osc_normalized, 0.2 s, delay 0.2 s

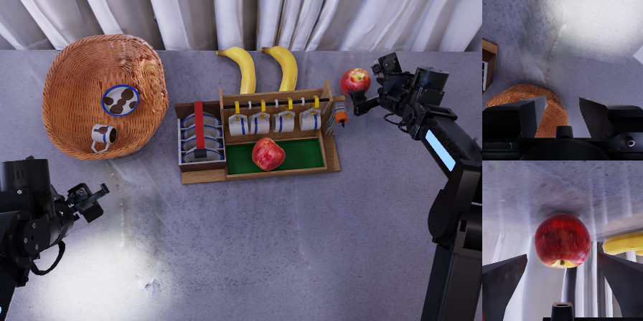R 656 -352 62, 78 27 -57, -33 94 0, 83. L 341 287 202, 39 12 -91, -46 88 -8, 46. Camera 156 18 804, 40 -5 -92, -9 -100 1

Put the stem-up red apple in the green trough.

[-0.001, 0.000, -0.003, 0.000, 0.000, 0.000, -1.00, 0.000, 0.000, 0.000, 0.000, 0.000, 0.000, -0.11]
